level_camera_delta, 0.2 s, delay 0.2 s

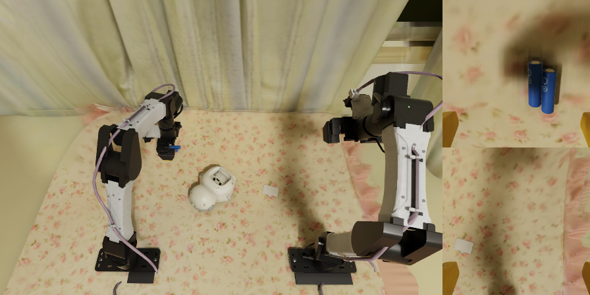R 352 579 445, -2 88 47, 100 1 3, 94. L -207 817 576, -6 100 0, 5 0 100, 94. Camera 877, -1 82 57, 100 1 0

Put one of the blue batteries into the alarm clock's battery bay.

R500500500 L500500499500500500496
